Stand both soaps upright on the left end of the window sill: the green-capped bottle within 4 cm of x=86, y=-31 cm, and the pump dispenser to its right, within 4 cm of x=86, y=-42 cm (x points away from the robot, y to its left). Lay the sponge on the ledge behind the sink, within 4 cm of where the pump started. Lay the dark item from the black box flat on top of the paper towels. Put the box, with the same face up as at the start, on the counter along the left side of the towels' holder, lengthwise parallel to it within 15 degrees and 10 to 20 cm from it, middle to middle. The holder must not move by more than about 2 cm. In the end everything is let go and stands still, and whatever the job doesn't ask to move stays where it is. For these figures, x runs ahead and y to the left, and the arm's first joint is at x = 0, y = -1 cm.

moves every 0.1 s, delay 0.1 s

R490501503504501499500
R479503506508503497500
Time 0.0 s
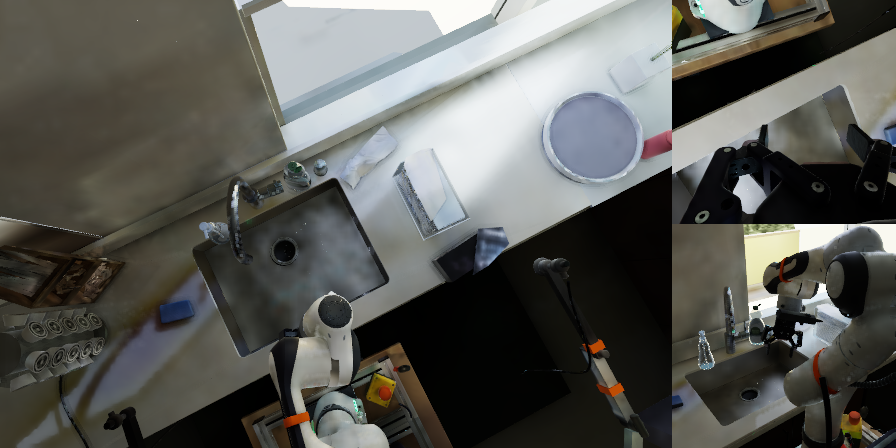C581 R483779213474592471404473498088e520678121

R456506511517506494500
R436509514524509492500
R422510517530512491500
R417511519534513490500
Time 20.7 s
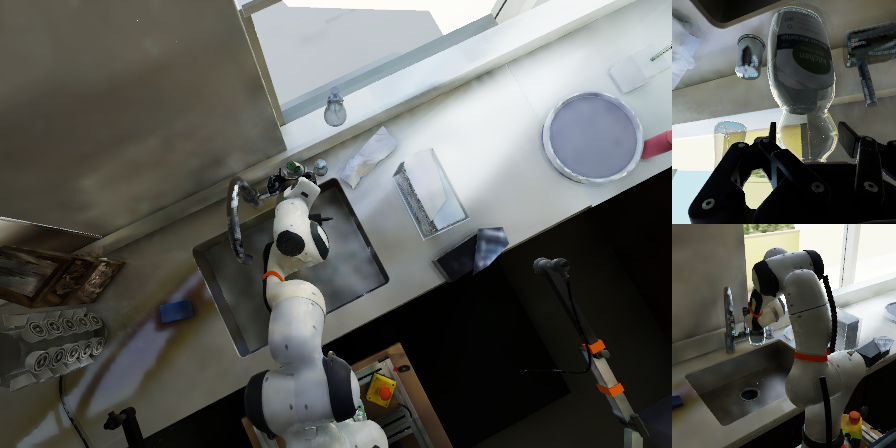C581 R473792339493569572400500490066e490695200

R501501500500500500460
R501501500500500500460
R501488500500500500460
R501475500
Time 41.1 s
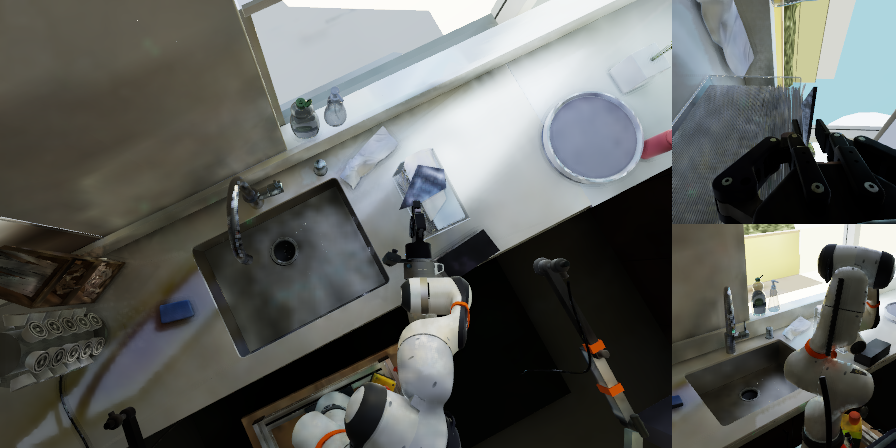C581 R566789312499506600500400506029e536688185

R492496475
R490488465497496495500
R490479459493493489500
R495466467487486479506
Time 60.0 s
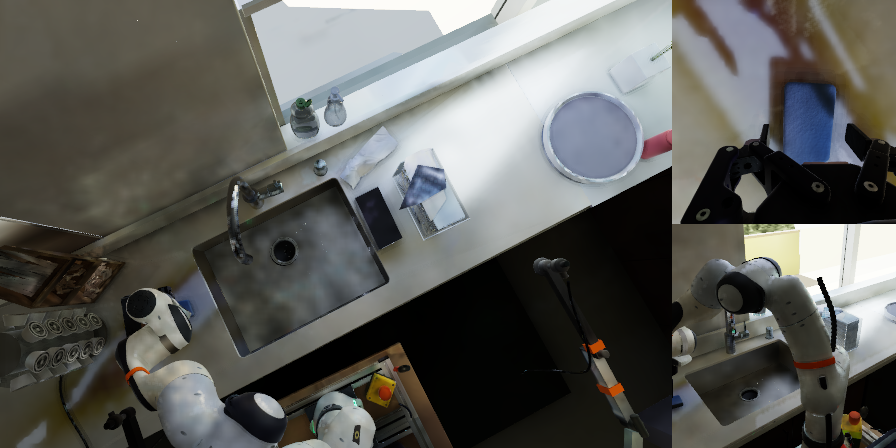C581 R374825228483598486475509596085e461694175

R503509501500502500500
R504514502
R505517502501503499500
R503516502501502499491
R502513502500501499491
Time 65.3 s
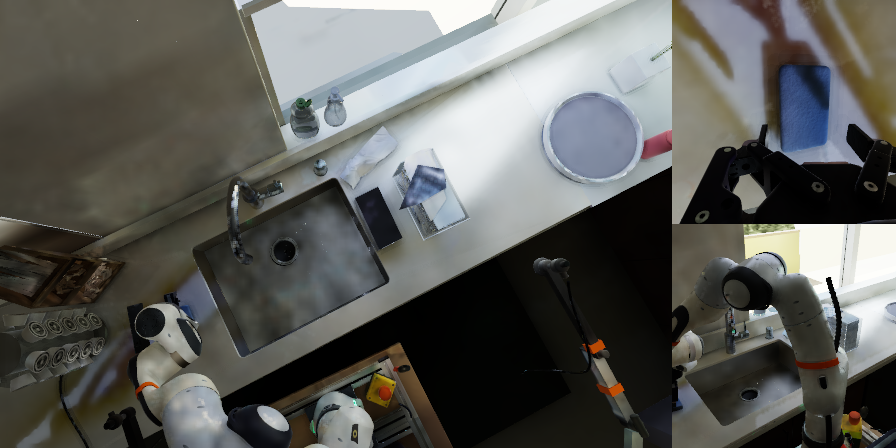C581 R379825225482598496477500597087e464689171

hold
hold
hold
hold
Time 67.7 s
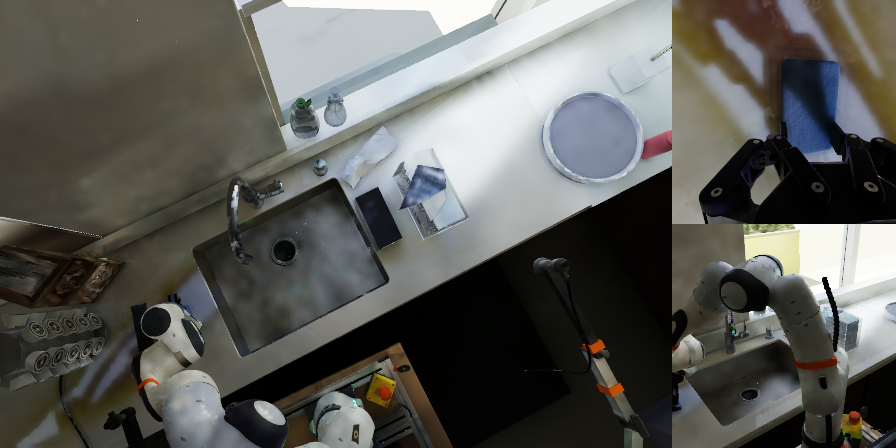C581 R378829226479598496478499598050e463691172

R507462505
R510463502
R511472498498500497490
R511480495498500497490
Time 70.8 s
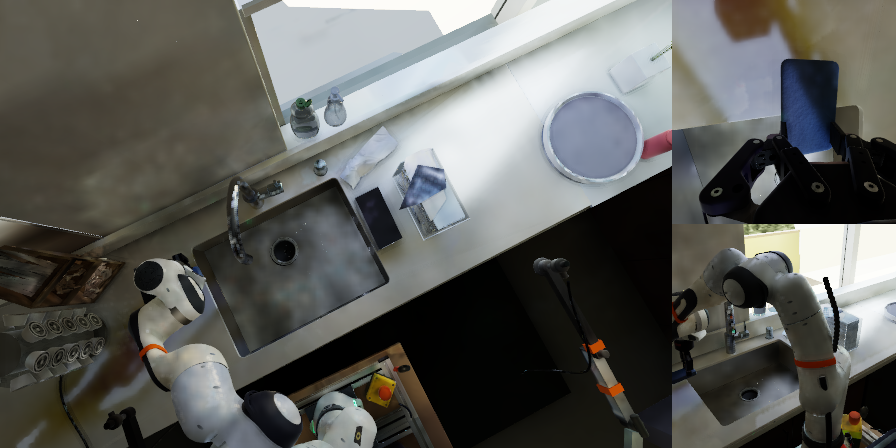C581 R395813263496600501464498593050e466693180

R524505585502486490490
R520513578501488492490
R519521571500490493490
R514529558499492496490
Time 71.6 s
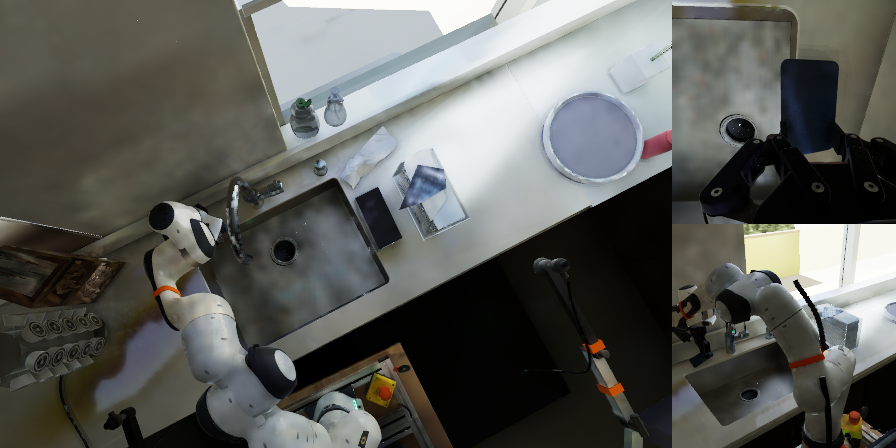C581 R408822298508600505453499588049e460711198

R495521504498496501490
R494518501498497502490
R495517501498497502490
R495515500498497502490
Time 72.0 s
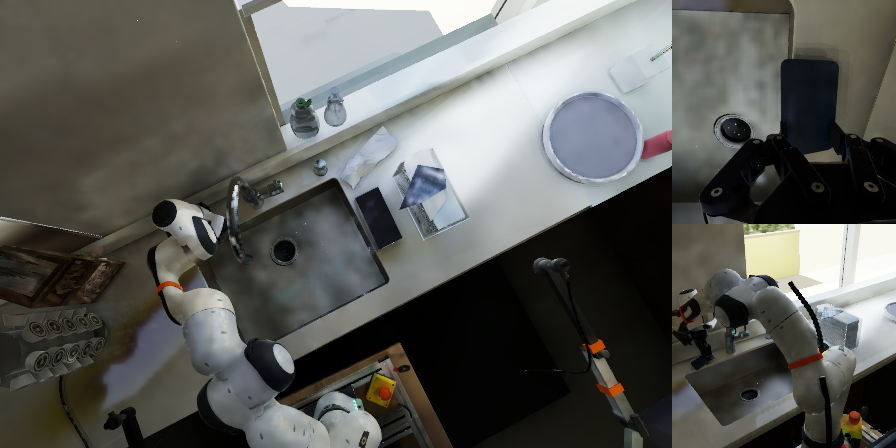C581 R408825299509599505452500588050e459715200

R495514500498497502490
R495513500498497502490
R495513500498497503490
R496513500498497503490
R496513500498498503490
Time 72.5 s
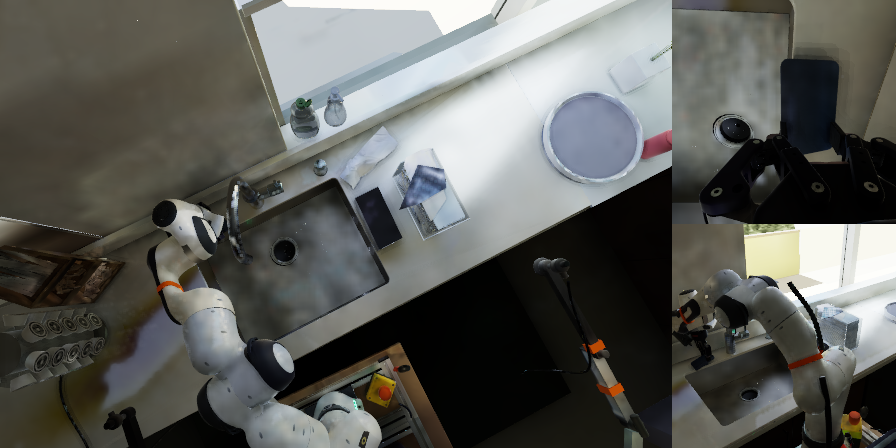C581 R408826299509599505452500588050e459716200

R496512499498498503490
R496510499498499502490
R495507498
R495503498
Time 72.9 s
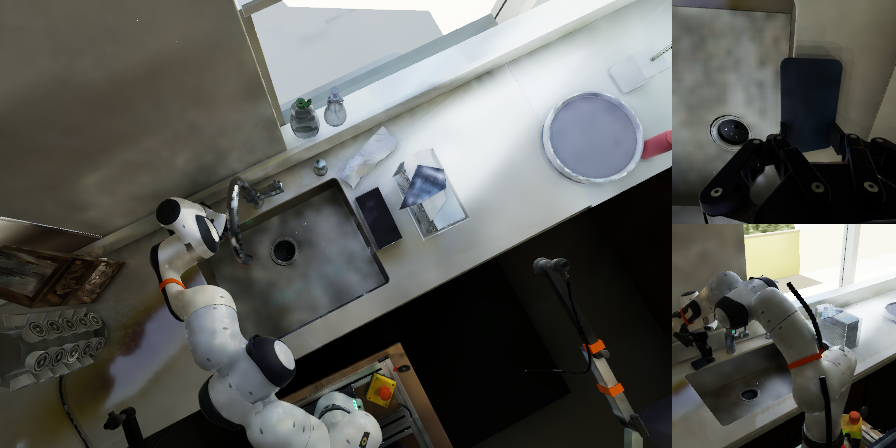C581 R408829300508600504450501587049e459717201

R496499498
R498497499
R499497500
R501497500
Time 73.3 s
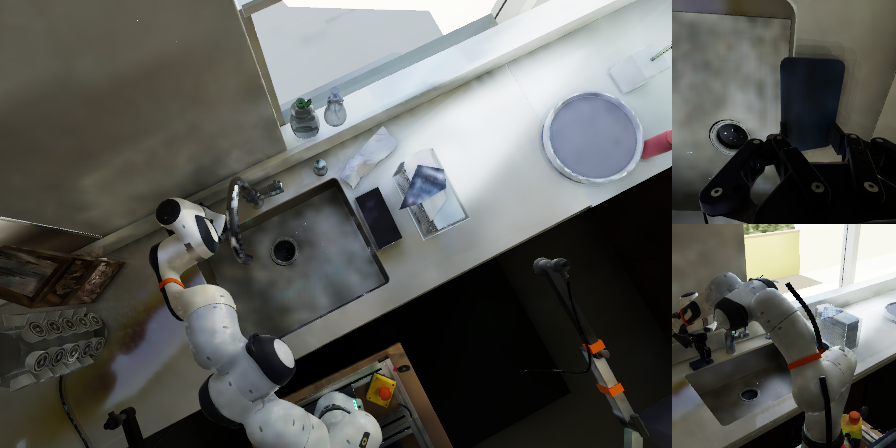C581 R406830299507600503450501587049e459718201

R502497501
R502497501
R502497501
R502497501
R502497501
R502497501
R502497501
R502497500501500500525
R502497500500500500525
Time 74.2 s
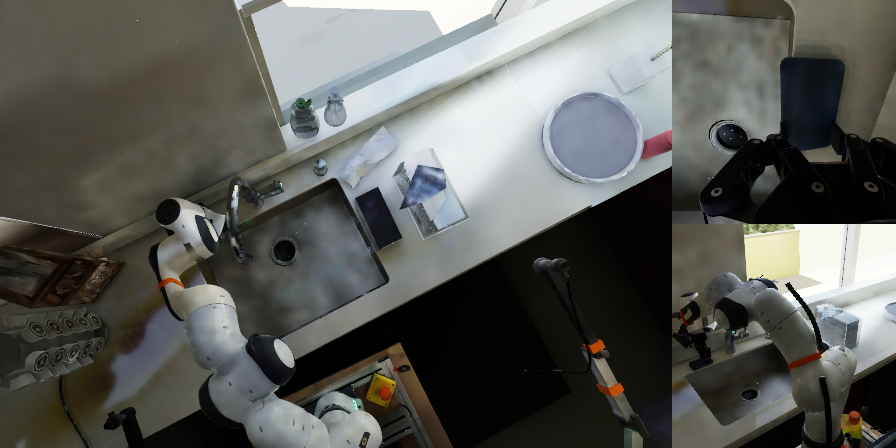C581 R407829299507600503450501587049e459718201

R501498499500500500525
R501498499500500500519
R500487497500500500510
R500476495
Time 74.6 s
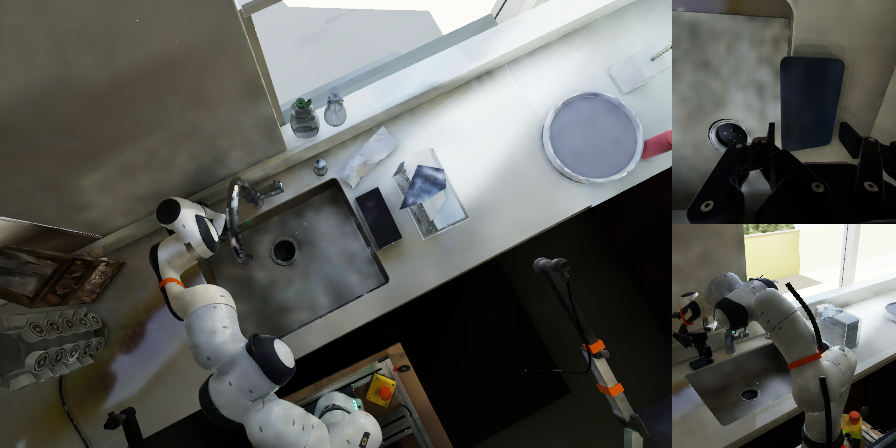C581 R407829300507600504450500587075e459717201

R498459488
R497447480
R492442461
R487442446
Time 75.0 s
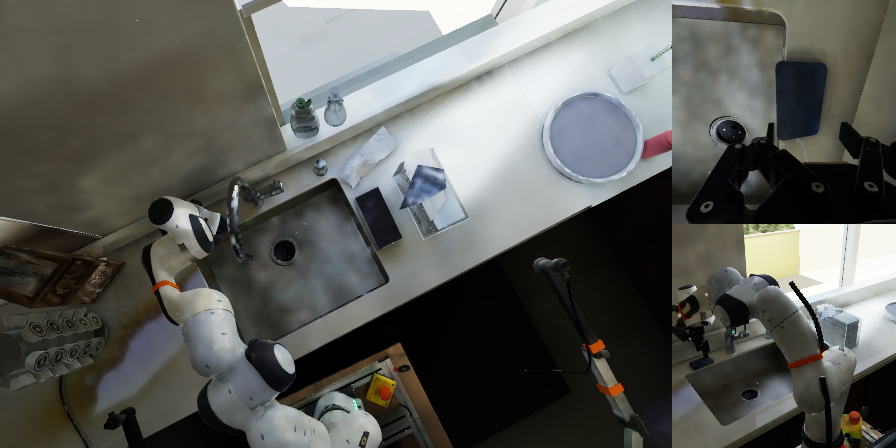C581 R403816298505600505449498586075e460711197

R484447435498501498500
R484451430498502497500
R489460436499502496500
R494466445499502496500
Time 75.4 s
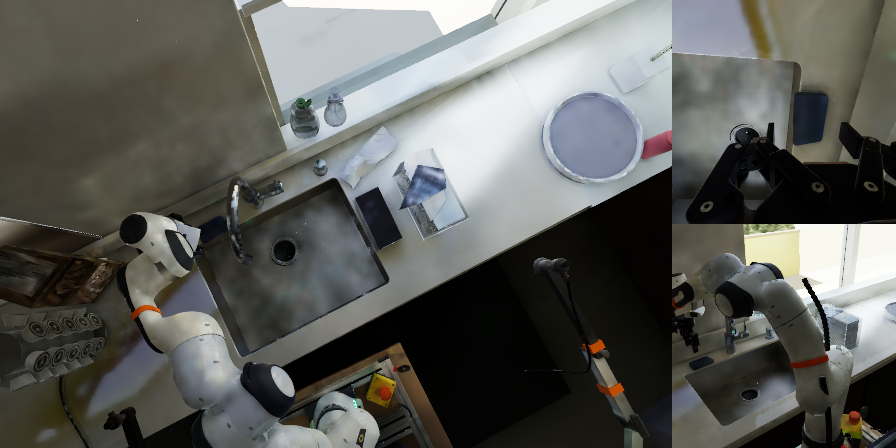C581 R394801281504600504449499586075e462701188

R501475459500502497500
R505483471500502497500
R509491482500502497500
R511496490500502497500
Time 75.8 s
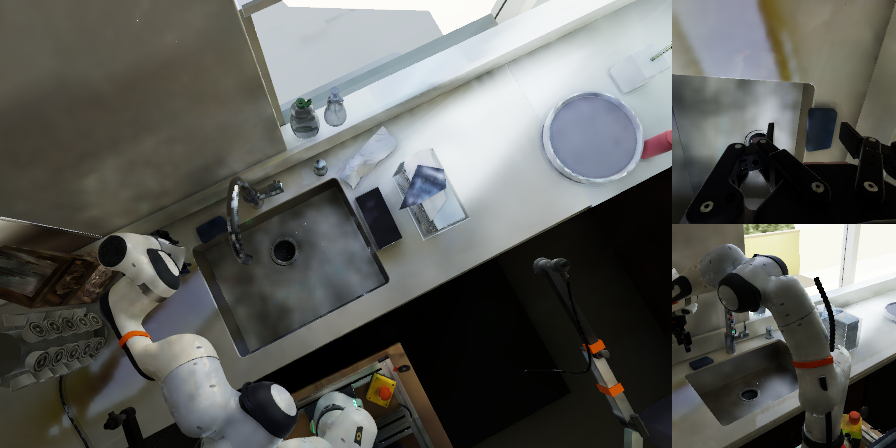C581 R391794272504600504449499586075e464695182

R511499494500502497500
R510499496500502497500
R508499497500502497500
R507498497500502497500
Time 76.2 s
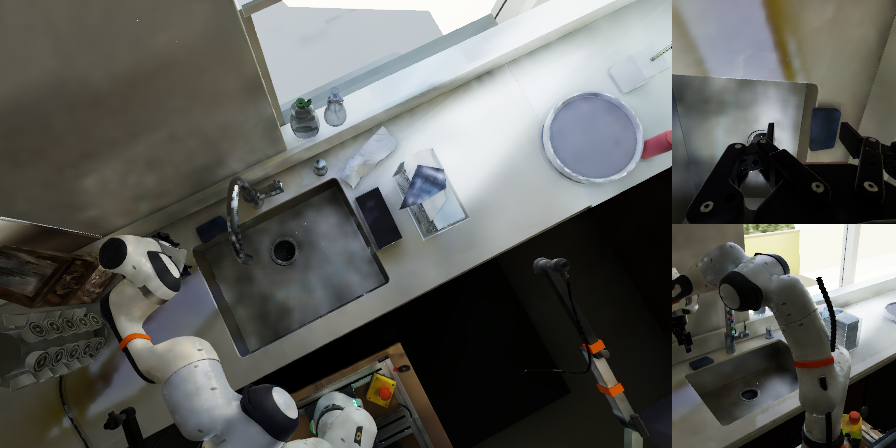C581 R392794271505600504449499586075e464694181

R506498497500502497500
R504498497
R501499497
R500500498
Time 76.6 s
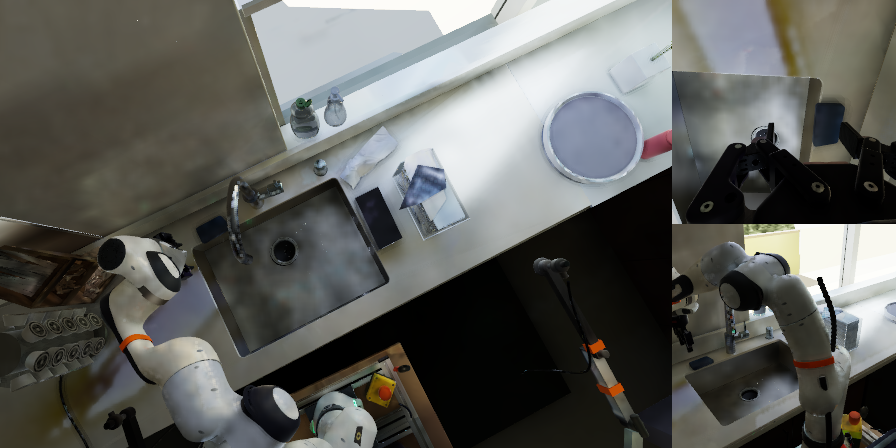C581 R394794271507600504450500587075e465693181

hold
hold
hold
hold
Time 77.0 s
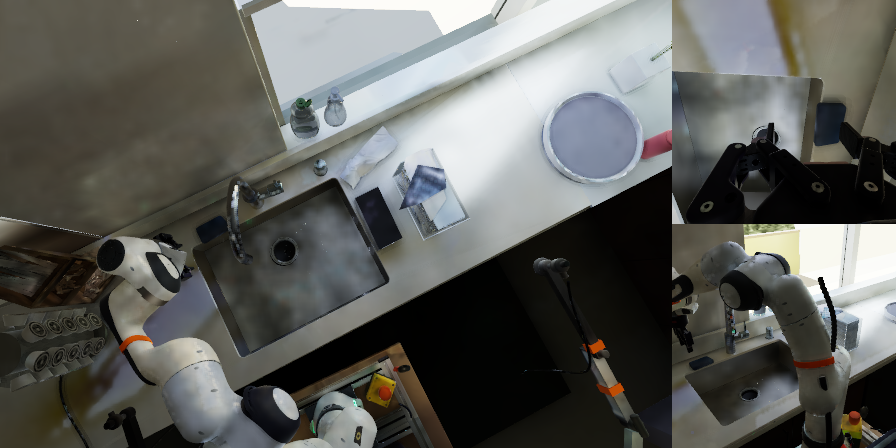C581 R394794270508600504451501587075e465693180

hold
hold
hold
hold
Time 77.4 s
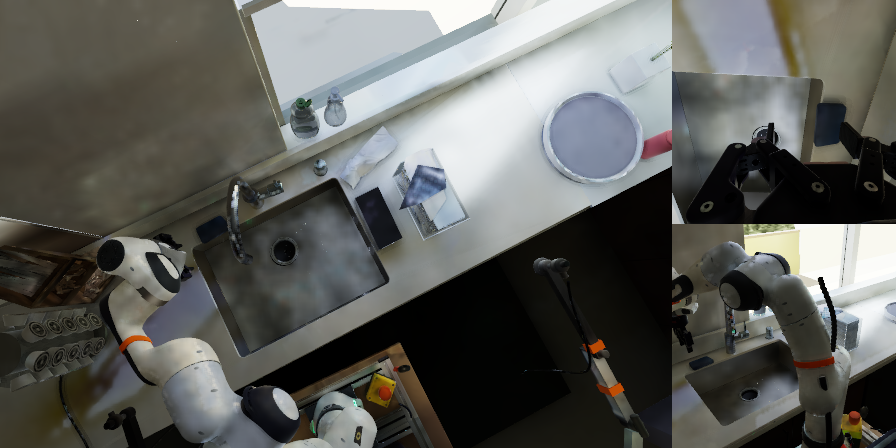C581 R394794270508600504450501587075e465693180

hold
hold
hold
hold
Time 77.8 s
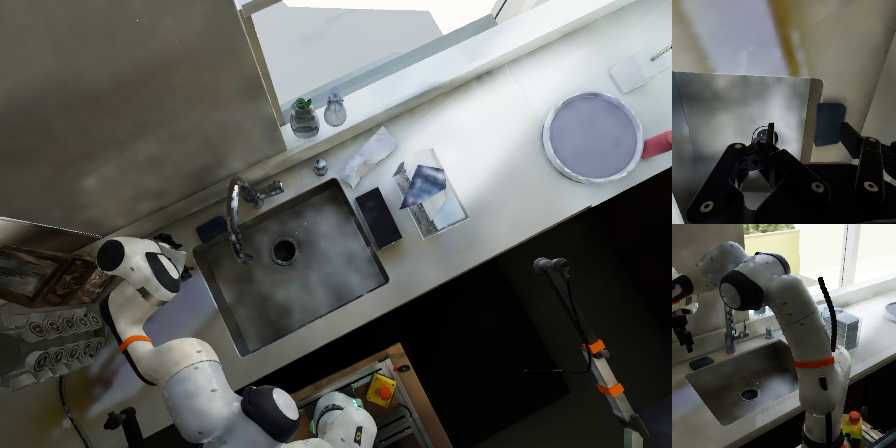C581 R394794270508600503450501587075e465693180

hold
hold
hold
hold
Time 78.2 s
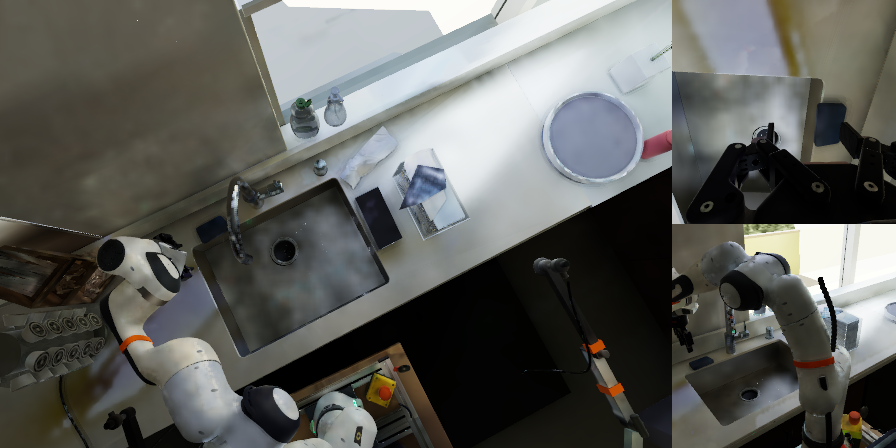C581 R394794270508600503451501587075e465693180

done
